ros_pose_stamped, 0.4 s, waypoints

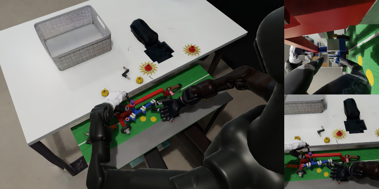R 438 49 -57, 45 89 2, -1 3 -100, 31, tips 1 87 168, -1 136 184, -14 93 121, -32 100 124, -51 106 119. L 465 160 13, -18 -45 -88, 86 -50 8, 26, tips -4 99 163, -4 148 168, 12 111 112, 28 109 113, 48 110 110. Camera -14 345 882, 48 -26 -84, -47 -88 0
right_pose: {position: {x: 0.4377, y: 0.0491, z: -0.0571}, orientation: {x: -0.679, y: 0.166, z: -0.158, w: 0.697}}
right_gripper: {position: 0.0311}
right_thumb: {thumb_x: 0.0009, thumb_y: 0.0867, thumb_z: 0.1681}
right_index: {index_x: -0.0010, index_y: 0.1357, index_z: 0.1836}
right_middle: {middle_x: -0.0137, middle_y: 0.0929, middle_z: 0.1210}
right_ring: {ring_x: -0.0323, ring_y: 0.1000, ring_z: 0.1240}
right_little: {little_x: -0.0512, little_y: 0.1061, little_z: 0.1190}
left_pose: {position: {x: 0.4647, y: 0.1597, z: 0.0125}, orientation: {x: 0.844, y: 0.474, z: -0.193, w: 0.157}}
left_gripper: {position: 0.0257}
left_thumb: {thumb_x: -0.0037, thumb_y: 0.0989, thumb_z: 0.1629}
left_index: {index_x: -0.0043, index_y: 0.1484, index_z: 0.1681}
left_middle: {middle_x: 0.0121, middle_y: 0.1107, middle_z: 0.1119}
left_ring: {ring_x: 0.0277, ring_y: 0.1089, ring_z: 0.1133}
left_little: {little_x: 0.0482, little_y: 0.1100, little_z: 0.1104}

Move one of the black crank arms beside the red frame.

right_pose: {position: {x: 0.4387, y: 0.0478, z: -0.0563}, orientation: {x: -0.680, y: 0.166, z: -0.161, w: 0.696}}
right_gripper: {position: 0.0364}
right_thumb: {thumb_x: 0.0008, thumb_y: 0.0879, thumb_z: 0.1676}
right_index: {index_x: -0.0010, index_y: 0.1350, index_z: 0.1835}
left_pose: {position: {x: 0.4647, y: 0.1597, z: 0.0126}, orientation: {x: 0.843, y: 0.476, z: -0.198, w: 0.157}}
left_gripper: {position: 0.0322}
left_thumb: {thumb_x: -0.0037, thumb_y: 0.0993, thumb_z: 0.1628}
left_index: {index_x: -0.0043, index_y: 0.1481, index_z: 0.1680}
left_middle: {middle_x: 0.0121, middle_y: 0.1107, middle_z: 0.1118}
